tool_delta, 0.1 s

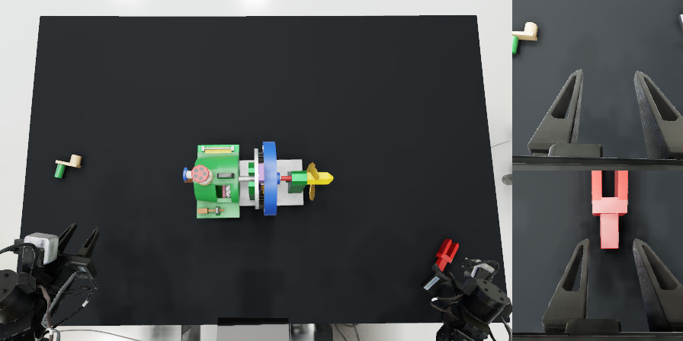R 439 823 -128, 28 84 47, 85 0 -52, 33. L -337 664 -29, 13 62 78, 99 -1 -15, 39. Camera 853, 0 99 14, 100 0 0

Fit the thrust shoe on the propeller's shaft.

R498499507500499500499 L500500500500500500499
